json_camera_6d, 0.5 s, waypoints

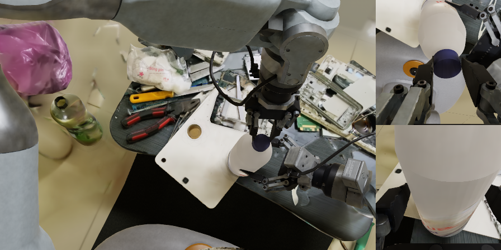R 134 65 870, -82 -23 52, 42 -86 28, 74. L 141 24 757, -1 56 83, 100 6 -2, 30. Camera 1235, 0 -31 -95
{"right": {"position": [0.134, 0.065, 0.870], "rotation": [-0.386, -0.453, -0.804, 0.422, -0.862, 0.283], "gripper": 0.074}, "left": {"position": [0.141, 0.024, 0.757], "rotation": [0.059, -0.824, 0.564, 0.998, 0.056, -0.024], "gripper": 0.030}}

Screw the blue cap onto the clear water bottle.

{"right": {"position": [0.137, 0.063, 0.870], "rotation": [-0.388, -0.450, -0.804, 0.428, -0.861, 0.275], "gripper": 0.058}, "left": {"position": [0.142, 0.024, 0.758], "rotation": [0.057, -0.825, 0.563, 0.998, 0.058, -0.015], "gripper": 0.048}}
